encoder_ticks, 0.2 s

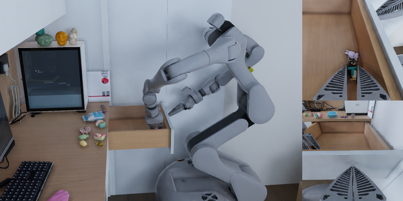R joints -132 2 3 -138 1 -1 3, 221 -243 -54, 82 0 -57, -1 -100 -1, 0. L joints -32 31 118 -104 -57 31 -25, 329 -78 -94, -19 -45 -87, -98 17 13, 27. Camera 561 1720 768, -10 -93 -34, -99 11 0
546,2073,2080,478,2057,2039,2087,0,1685,2398,3390,860,1397,2405,1768,27

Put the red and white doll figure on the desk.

546,2073,2080,478,2057,2039,2087,0,1685,2399,3390,859,1397,2405,1768,0
